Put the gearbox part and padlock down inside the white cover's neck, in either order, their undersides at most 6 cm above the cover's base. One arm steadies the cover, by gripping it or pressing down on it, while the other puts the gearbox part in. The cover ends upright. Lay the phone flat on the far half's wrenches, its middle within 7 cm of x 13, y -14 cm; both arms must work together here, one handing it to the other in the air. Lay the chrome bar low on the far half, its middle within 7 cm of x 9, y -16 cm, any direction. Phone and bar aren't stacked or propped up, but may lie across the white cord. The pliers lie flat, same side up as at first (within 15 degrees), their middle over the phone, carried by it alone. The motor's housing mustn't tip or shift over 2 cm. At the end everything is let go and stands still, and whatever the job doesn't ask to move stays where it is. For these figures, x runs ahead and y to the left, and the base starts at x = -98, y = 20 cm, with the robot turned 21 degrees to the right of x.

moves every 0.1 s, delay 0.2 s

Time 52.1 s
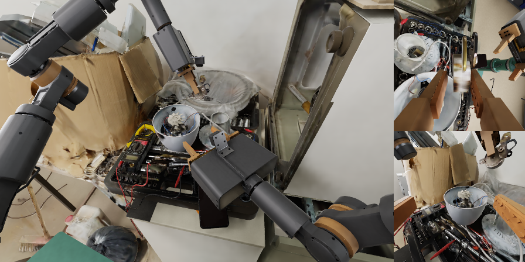C542 R491576333442503582582500558072e561503260 L491565366540584462495461408020e405538354 E524544

hold
hold
hold
L501502501499498502500e502500500
L506508503499493506500e508498499
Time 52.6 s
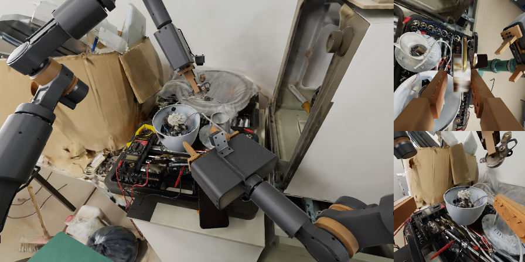C542 R491576333442503582582500558072e561503260 L491565367540584463496461408020e406537354 E524544

L512516506500488510500e515497498
L515522508501483514500e522496496
L517526509502479517500e528495494
L518527510503477518500e532494492
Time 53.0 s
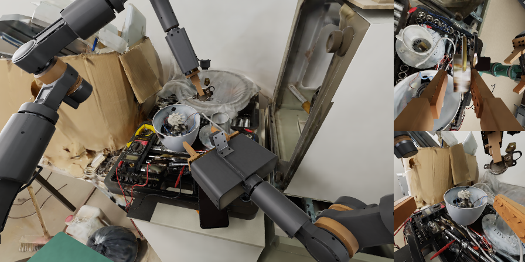C542 R491576333442503582582500558072e561503260 L495571369533589469518462409020e412536353 E524544

L517527512505475517500e534495490
L516525513507475516500e533496489
L514522513508476514500e532496488
L512517512509478512500e528497488
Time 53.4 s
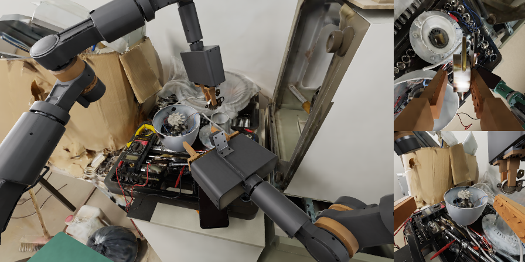C542 R491576333442503582582500558072e561503260 L502583375517598486560478423020e425534349 E524544

L510513510509481509500e524498489
L508509507508486506500e517498492
L504505504505493504500e510499495
L502502501e504500498
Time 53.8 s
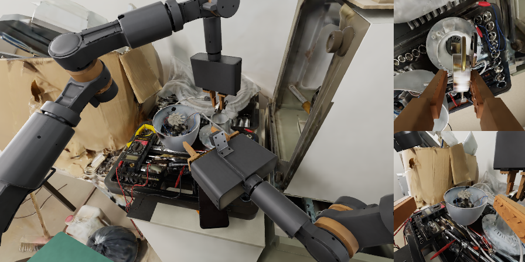C542 R491576333442503582582500558072e561503260 L507589379504600502582497443020e435533345 E524544

hold
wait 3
R502503507500502500500e502503503
R507509524500507500500e505514512
R513519542500513499500e507528521
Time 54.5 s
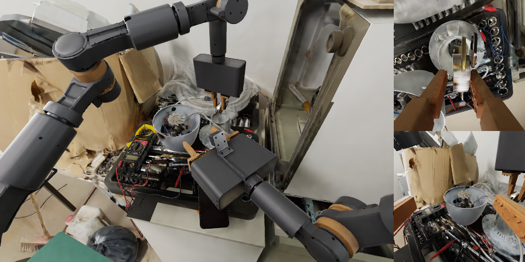C542 R492576334444503583583499556072e562506262 L507589380503600503583500444020e437532344 E524544

R521530554498518499500e508541527
R526541556495521500500e508549528
R529549550493521500500e506553525
R527552538492518499500e504550520
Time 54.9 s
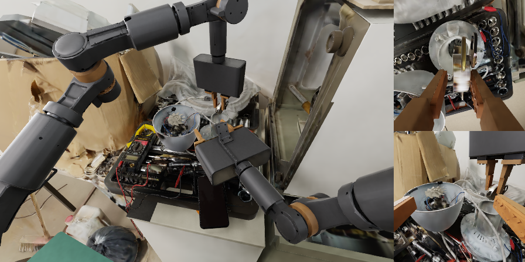C542 R501588356467506594594498533072e564519271 L507589380503600503583500444020e438532344 E524543

R522546526492515499500e502541513
R513530513494509500500e500525507
R503512503498503501500e500509502
R500502501
